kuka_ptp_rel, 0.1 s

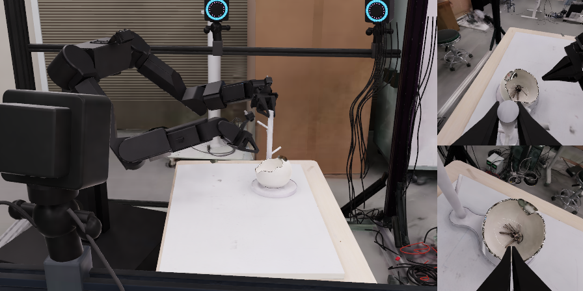R joints -43 8 39 -72 -21 10 50, 608 9 169, 67 43 -61, 66 -72 22, 1. L joints 48 -22 -14 61 47 -50 -51, 621 166 261, 53 -73 -42, -81 -59 1, 20. Camera 1081 -1664 819, -32 88 -34, 94 34 0

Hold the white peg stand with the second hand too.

R: PTP_REL {A1 5.34, A2 0.81, A3 -0.47, A4 -3.91, A5 1.05, A6 -1.45, A7 -5.60}
R: GRIP(31.9)
L: PTP_REL {A1 -2.60, A2 0.77, A3 1.02, A4 5.53, A5 -1.96, A6 6.26, A7 -0.92}
L: GRIP(0.0)
